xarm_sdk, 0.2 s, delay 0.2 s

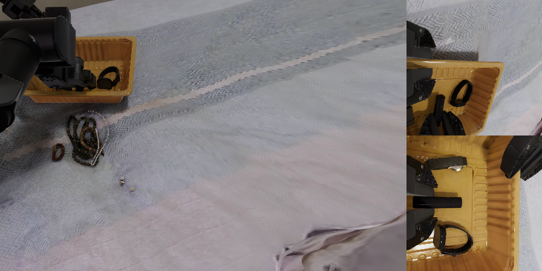R 500 162 67, 23 53 -82, 91 -41 0, 18. L 507 309 110, 58 -45 -69, -38 -89 26, 14. Camera 408 -733 818, 29 60 -75, 90 -44 0
right.set_servo_cartesian([499.6, 161.5, 67.1, 180.0, -35.2, 66.1])
right.set_gripper_position(184)
left.set_servo_cartesian([506.9, 308.7, 109.9, 159.3, -42.8, -8.6])
left.set_gripper_position(141)

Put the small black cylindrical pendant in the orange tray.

right.set_servo_cartesian([499.7, 161.6, 64.7, 180.0, -35.2, 66.1])
right.set_gripper_position(339)
left.set_servo_cartesian([506.9, 308.7, 110.0, 159.2, -42.8, -8.6])
left.set_gripper_position(28)
